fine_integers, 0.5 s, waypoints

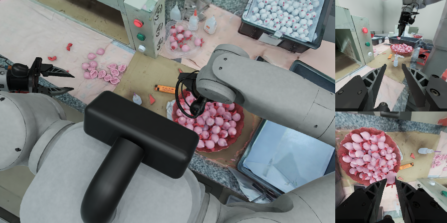R 293 -24 176, 12 14 -98, -4 99 14, 25. L 155 344 164, 48 -84 -26, -86 -51 6, 44. Camera 46 -49 875, 22 11 -97, 45 -89 0
29255,-2394,17581,-479,30094,2134,2511,15489,34351,16355,18393,-9840,13545,4402

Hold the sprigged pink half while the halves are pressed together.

29045,-5611,14524,-884,30028,2014,1824,15359,34505,16172,18499,-9815,13435,4520
